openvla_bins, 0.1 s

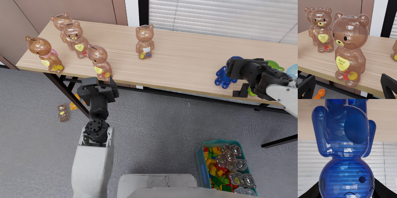R 341 -138 569, 8 -48 87, -100 -6 6, 62. L -192 -73 569, -18 -82 55, 98 -16 8, 89. Base. Camera 1321, 0 -48 -88

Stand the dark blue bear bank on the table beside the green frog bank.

129 127 128 129 128 128 144 128 128 128 128 128 128 252 128 128 128
